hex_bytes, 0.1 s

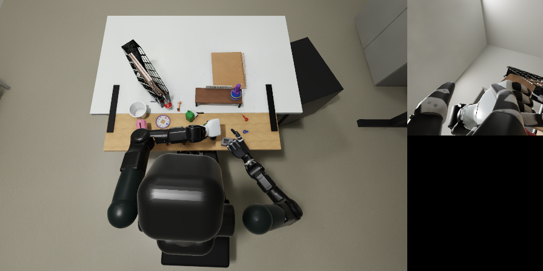R 156 940 346, -51 -58 64, -21 80 56, 45, tips 9 37 211, 15 96 203, -3 55 138, -25 64 135, -47 75 136. L 58 1055 368, 2 100 1, 92 -2 40, 57, tips 5 36 183, 15 143 186, 25 88 133, 47 96 126, 69 107 120. Camera 1120, 1 95 32, 100 -1 0

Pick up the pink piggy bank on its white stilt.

8008008008008008007658008008008008008008008008008008008008008008007FC8027FC7FC7F37F553A800800800800800800800800800800800800800800800
